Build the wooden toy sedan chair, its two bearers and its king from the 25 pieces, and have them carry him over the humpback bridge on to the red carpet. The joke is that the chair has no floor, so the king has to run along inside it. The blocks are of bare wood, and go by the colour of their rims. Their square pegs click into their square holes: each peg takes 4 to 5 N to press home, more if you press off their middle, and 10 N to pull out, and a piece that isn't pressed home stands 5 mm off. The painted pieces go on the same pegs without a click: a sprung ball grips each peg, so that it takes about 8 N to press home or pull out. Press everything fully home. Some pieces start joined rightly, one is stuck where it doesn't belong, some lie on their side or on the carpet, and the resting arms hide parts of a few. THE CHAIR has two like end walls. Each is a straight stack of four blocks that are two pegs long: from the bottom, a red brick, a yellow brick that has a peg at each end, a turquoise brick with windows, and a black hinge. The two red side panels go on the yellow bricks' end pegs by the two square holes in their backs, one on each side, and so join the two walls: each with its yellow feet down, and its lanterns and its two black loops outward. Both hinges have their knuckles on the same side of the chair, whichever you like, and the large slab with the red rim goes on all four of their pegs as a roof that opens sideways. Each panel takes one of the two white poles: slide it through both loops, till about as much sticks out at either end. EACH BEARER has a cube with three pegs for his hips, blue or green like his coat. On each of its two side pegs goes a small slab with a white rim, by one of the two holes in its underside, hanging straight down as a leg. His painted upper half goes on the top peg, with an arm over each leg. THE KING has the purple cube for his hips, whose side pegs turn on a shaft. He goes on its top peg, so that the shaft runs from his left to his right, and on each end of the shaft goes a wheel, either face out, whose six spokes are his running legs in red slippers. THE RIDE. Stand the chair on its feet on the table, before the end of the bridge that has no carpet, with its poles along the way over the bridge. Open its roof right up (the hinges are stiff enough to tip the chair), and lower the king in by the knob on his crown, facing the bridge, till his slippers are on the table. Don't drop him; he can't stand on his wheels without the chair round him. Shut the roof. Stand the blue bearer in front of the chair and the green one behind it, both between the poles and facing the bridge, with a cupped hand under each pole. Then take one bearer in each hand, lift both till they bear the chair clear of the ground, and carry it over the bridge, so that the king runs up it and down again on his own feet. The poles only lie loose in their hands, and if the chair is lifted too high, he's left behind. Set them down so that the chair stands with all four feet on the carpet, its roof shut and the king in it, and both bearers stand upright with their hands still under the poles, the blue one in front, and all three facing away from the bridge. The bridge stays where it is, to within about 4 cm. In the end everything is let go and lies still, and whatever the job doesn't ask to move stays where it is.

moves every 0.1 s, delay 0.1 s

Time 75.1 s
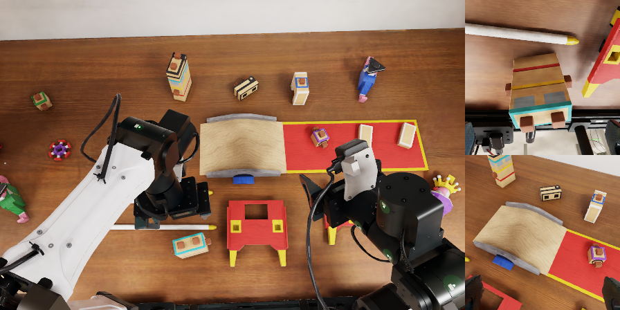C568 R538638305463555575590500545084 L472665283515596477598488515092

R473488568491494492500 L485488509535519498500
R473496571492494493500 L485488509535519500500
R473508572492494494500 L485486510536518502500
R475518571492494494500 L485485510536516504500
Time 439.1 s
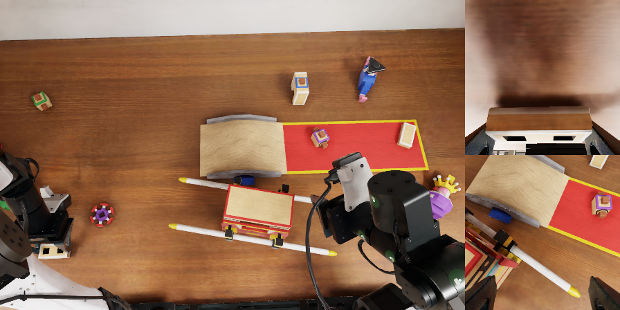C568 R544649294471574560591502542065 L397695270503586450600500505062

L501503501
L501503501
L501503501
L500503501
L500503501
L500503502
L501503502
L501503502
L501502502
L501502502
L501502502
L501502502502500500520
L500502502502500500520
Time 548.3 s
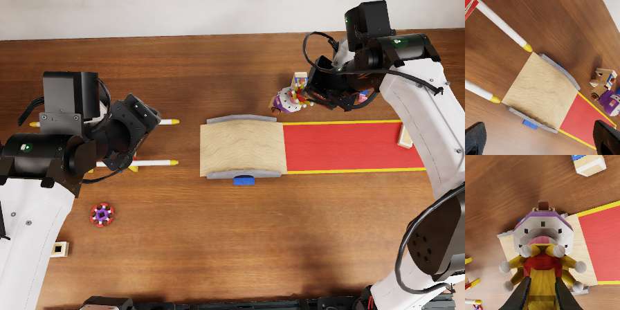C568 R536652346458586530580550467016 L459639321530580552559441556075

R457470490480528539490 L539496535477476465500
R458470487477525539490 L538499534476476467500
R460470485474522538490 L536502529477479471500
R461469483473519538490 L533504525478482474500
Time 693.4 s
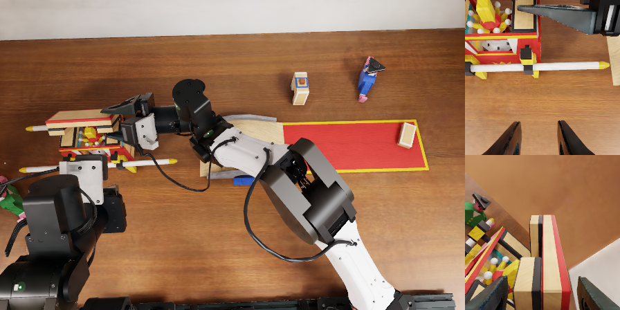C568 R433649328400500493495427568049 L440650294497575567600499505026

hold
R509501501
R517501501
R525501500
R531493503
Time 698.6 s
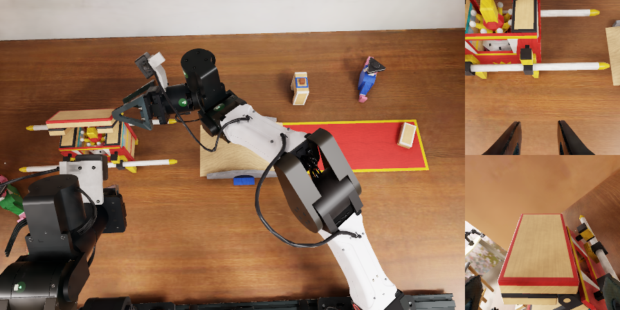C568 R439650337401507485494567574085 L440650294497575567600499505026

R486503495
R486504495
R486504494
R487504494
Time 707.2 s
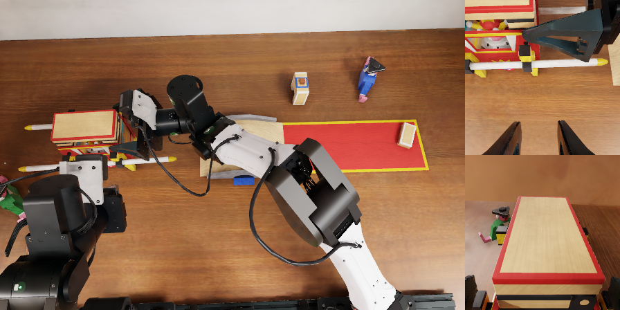C568 R435658330401516495495497600092 L440650294497575567600499505026

R528448501499496506500
R526450500500495506500
R517462497499495505500
R510473494498494505500
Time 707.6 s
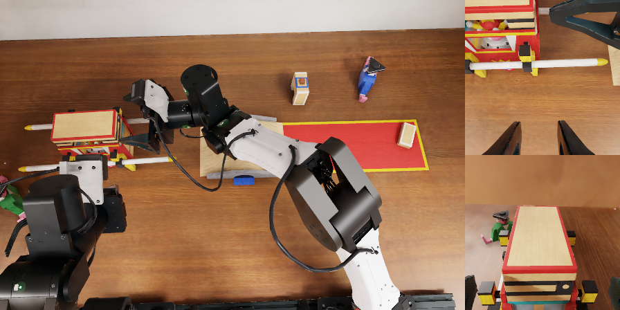C568 R442650332401516497496496600092 L440650294497575567600499505026

R506479494497494504500
R505479495497495504500
R505478496498495505500
R505477496498495505500
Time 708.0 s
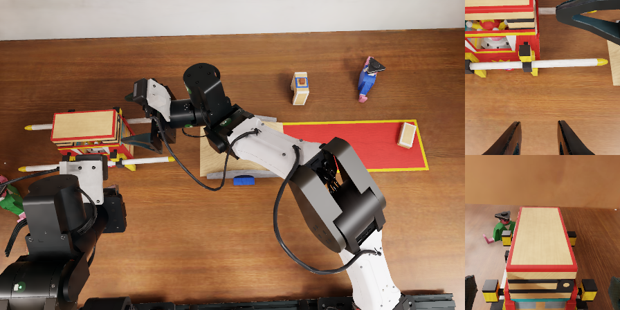C568 R442650331401516496496497600092 L440650294497575567600499505026

R505477496498495505500
R505476496498495505500
R505477496498495505500
R505477496498495505500
R505476496498495505500
R505476496498495505500
R505476496498495505500
R500500500500500500500
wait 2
R500497500
R500496499
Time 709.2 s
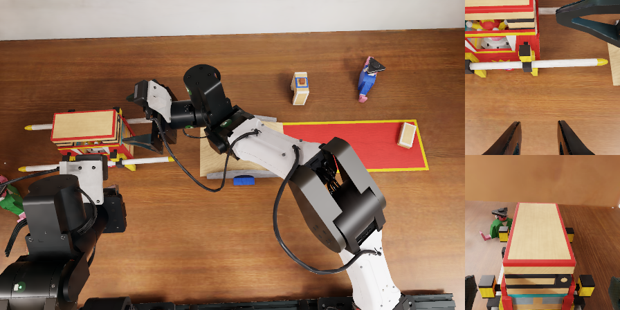C568 R443651332401517498497495600092 L440650294497575567600499505026

R500496498
R512491505497501500500
R524486511496504500500
R544485528495511499500
R558482543496518498500
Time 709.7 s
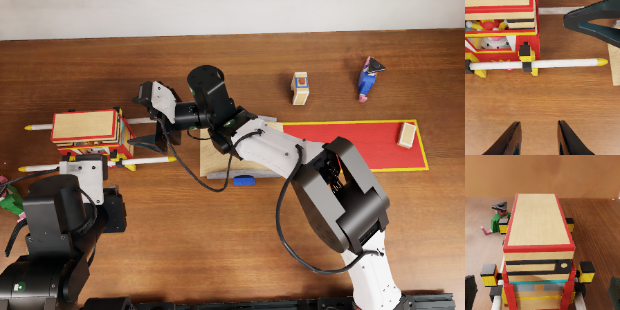C568 R447653333402520500500499600092 L440650294497575567600499505026

R567487549495523498500
R569493548494524497500
R570500543492525497500
R571502540491525497500
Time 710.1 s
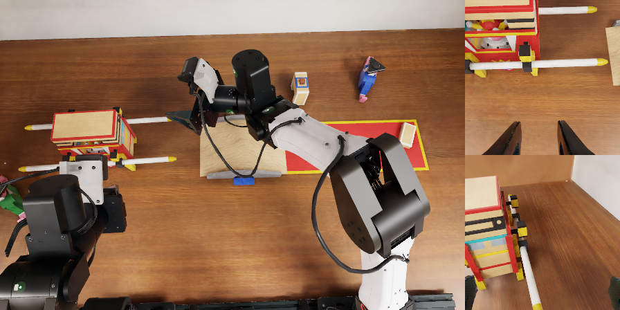C568 R469653348406526522524502597092 L440650294497575567600499505026

R573503535491526498460
R575502532492526498460
R576503527492527498481
R578504524492527498500
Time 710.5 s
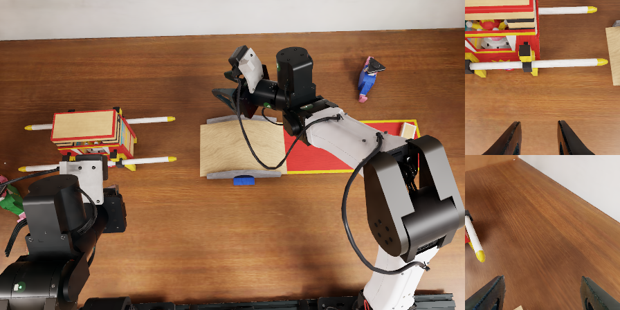C568 R494658359418535545550507586053 L440650294497575567600499505026

R579505518492527499500
R580506514492527499500
R581507508492527499500
R581507504492528499500
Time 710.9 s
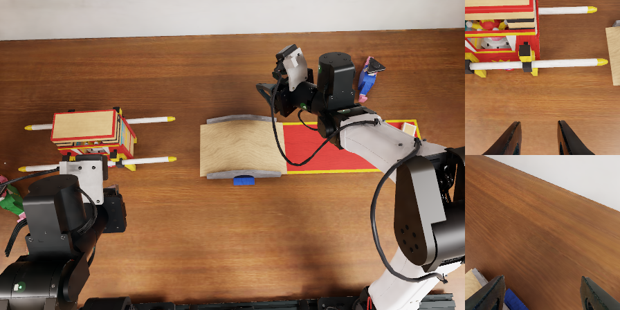C568 R521664364436545563573510567053 L440650294497575567600499505026

R580508499493528499500
R580509495493528499500
R579510489493528500500
R579511485493529500500
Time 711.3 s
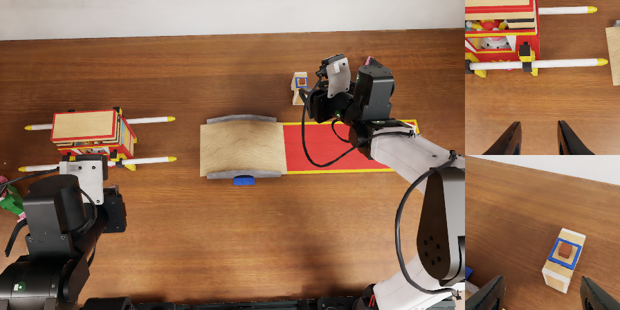C568 R548669362460554574590510542053 L440650294497575567600499505026

R577511479493529500500
R576511475493529499500
R574512469494529499500
R572512466494529499500
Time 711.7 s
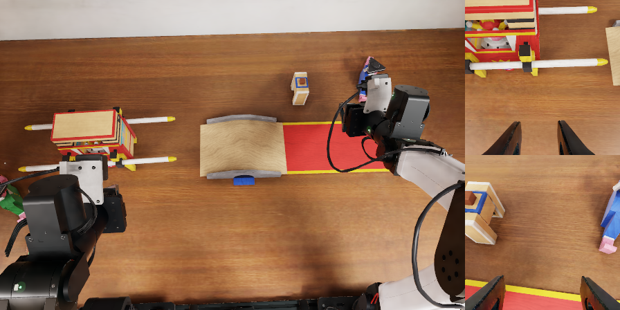C568 R574676353485563576599508512053 L440650294497575567600499505026

R567513462494529500500
R563513461494529500500
R553512464495526500500
R546511468496523500500
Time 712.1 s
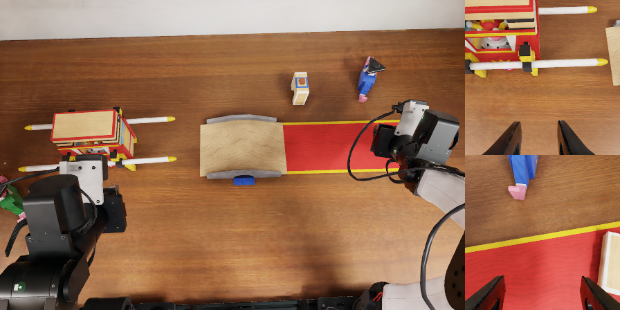C568 R596682339509570571599504483053 L440650294497575567600499505026

R534509479498518500500
R527509488500514501500
R517505498502509501500
R511505503502506502500
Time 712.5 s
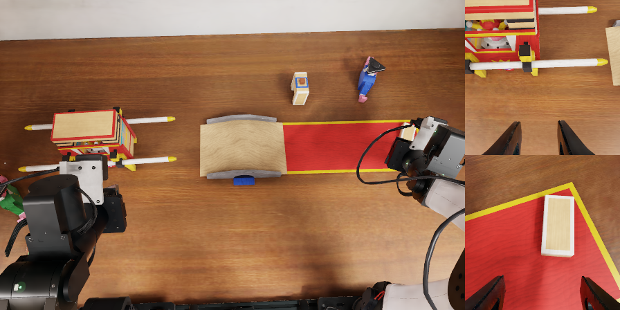C568 R606686331523573565595500467053 L440650294497575567600499505026

R505507504501504503500
R504506503501503504500
R503503504502503503500
R503502505502503503500
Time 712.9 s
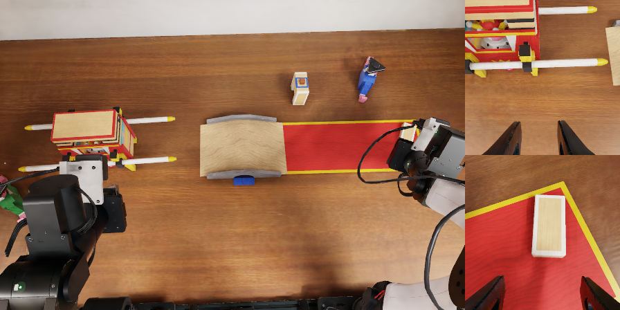C568 R607687331524573564594499466053 L440650294497575567600499505026

R503502504502503504500
R502502504502503504500
R502502504502503504500
R502502504502503504500
R502502504502502504500
R502502504502502503500
R502501504502502503500
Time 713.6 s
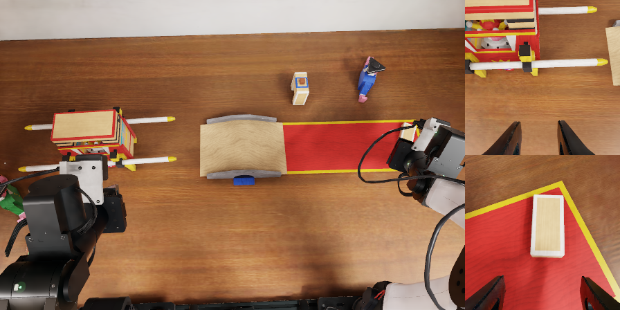C568 R608687331525573564594499465053 L440650294497575567600499505026

R502500505502502503500
R502501504502501503500
R501501504502501503500
R501501504502501502500
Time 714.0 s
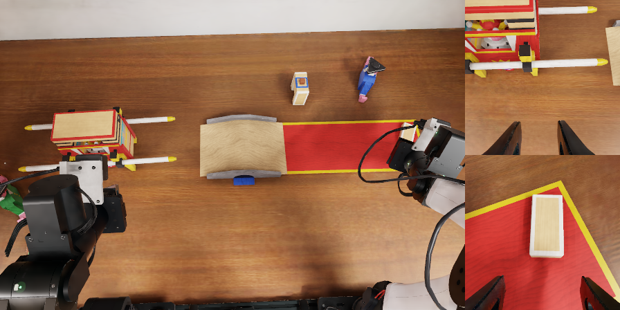C568 R608687331525573564593500464053 L440650294497575567600499505026

R501500505502501502500
R501501504501501502500
R501501504501501503500
R501501504501501503500
R504507511503501503500
R507512516504502504500
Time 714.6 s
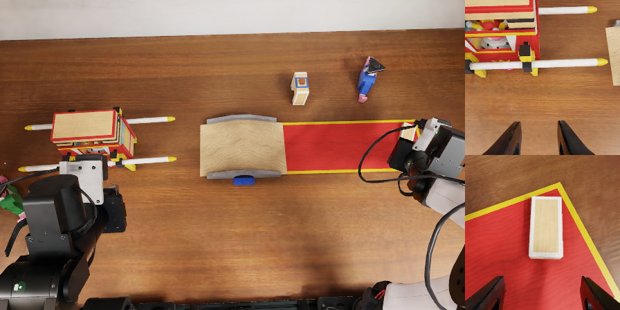C568 R608687331525572564593500464053 L440650294497575567600499505026

R507511516504502504500
R508506517504502503500
R508500521505501502500
R508500521505501502500
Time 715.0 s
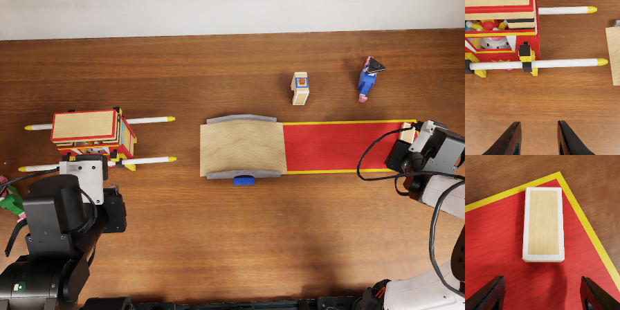C568 R609693333525573564593500463053 L440650294497575567600499505026

R507500518505501502500
R507499517504501502500
R506499517504501503500
R507498518505501502500
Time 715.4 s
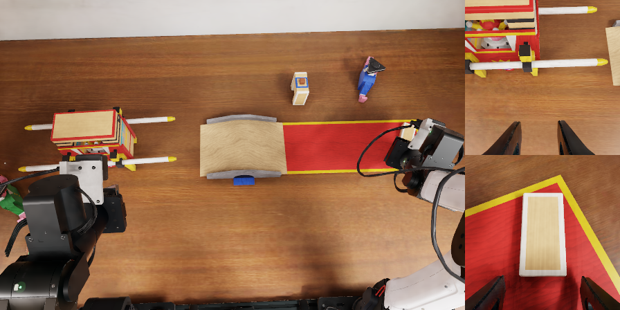C568 R610695335525573564593501462053 L440650294497575567600499505026

R506499517504501502500
R506499516504500502500
R505497515504500502500
R504497512504500502500
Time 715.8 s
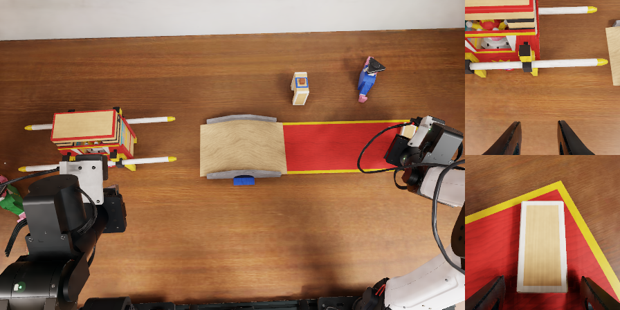C568 R611696337525572564593501462053 L440650294497575567600499505026

R503497510504501502500
R503497510504501503500
R503497510503500503500
R502497509503500502500
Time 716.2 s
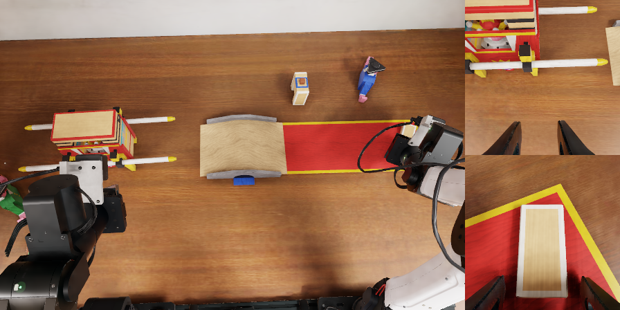C568 R611696338526572565593501462053 L440650294497575567600499505026

R502497510503500502500
R502497510503500502500
R502497509503500503500
R502497510503500503500
R502497510503500502500
R502497510503500502500
R502497510503500502500
R502497510503500503500
R502497510503500503500
R502497508503500502500
R502497507503500502500
R502497506503501502500
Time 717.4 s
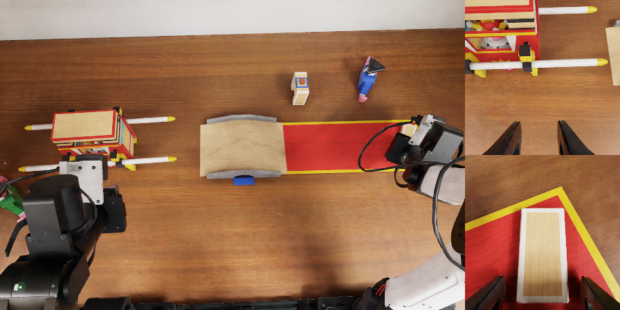C568 R612696339525572565593502462053 L440650294497575567600499505026

R502497506502500502500
R502497507502500502500
R502497507503500502500
R502497507503500502500
R501497506
R501497506
R501497506
R501497506
R502495508
R504493508503500500500
R503493507
R502496505
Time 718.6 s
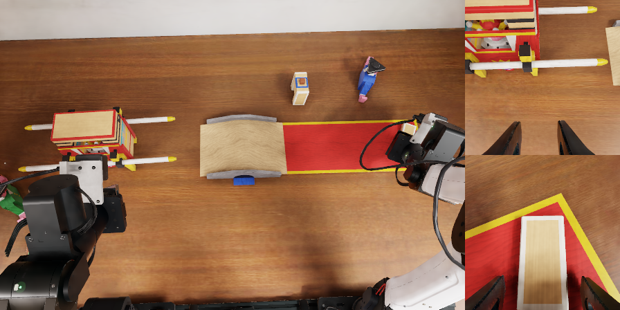C568 R612695340525571566593503462053 L440650294497575567600499505026

R501498503
R500501502500500501500
hold
hold
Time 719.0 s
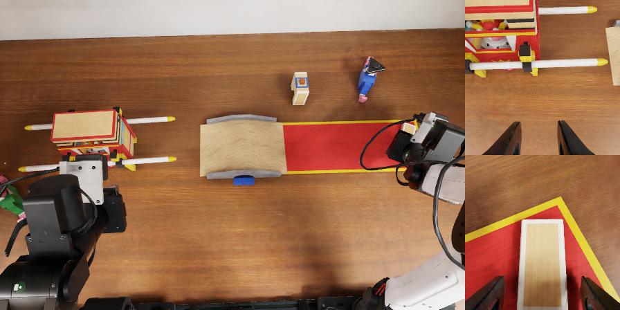C568 R612695340525570567593503462053 L440650294497575567600499505026

hold
hold
hold
hold
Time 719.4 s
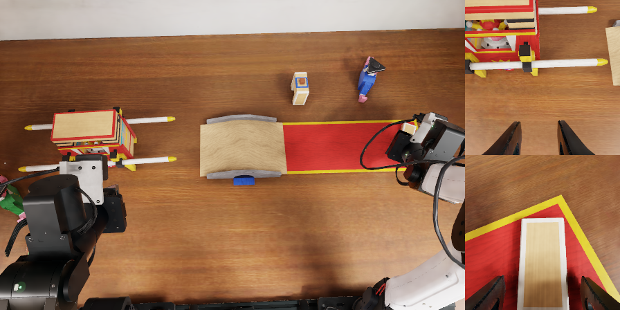C568 R612695340524571566592504462053 L440650294497575567600499505026

hold
hold
R500500500500500500460
R500500500500500500460
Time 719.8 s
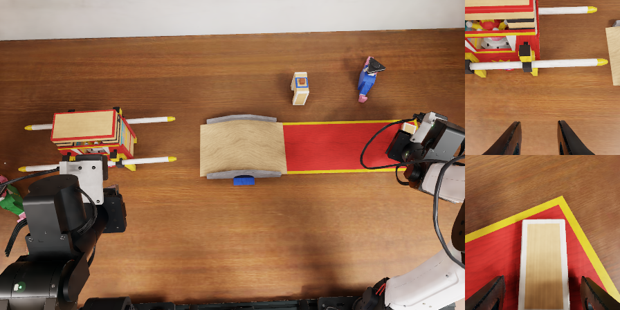C568 R612695340524571566592504462043 L440650294497575567600499505026

R500500500500500500468
R500500499500500500470
R500500500500500500470
R500500500500500500470
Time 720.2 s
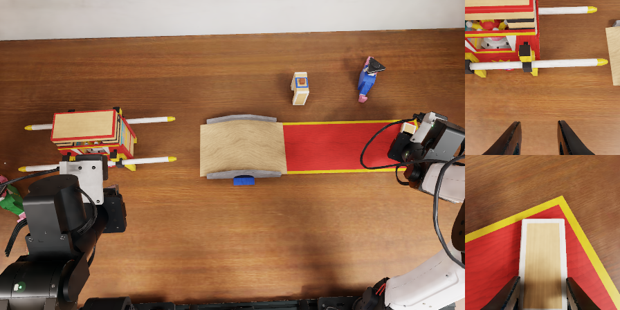C568 R612695340524571566592504462031 L440650294497575567600499505026

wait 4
R491489504501497499490 L506496504497497493540
R482478509501494498490 L512493508495494486540
R459469517503486495490 L521486516491489476528
R438461527506478492490 L530479522489484469510
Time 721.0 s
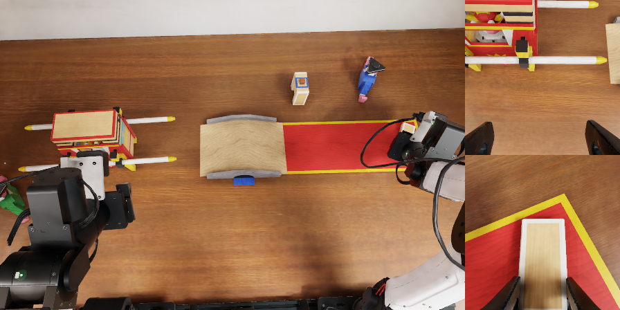C568 R610695341522572565593504464031 L441651295499579562599494509067

R425459530508473489490 L535478526487480465505
R423462526508472489490 L537482527484478463500
R422464519509473489490 L538484526482475464500
R421465515510473489490 L540486527480474465500
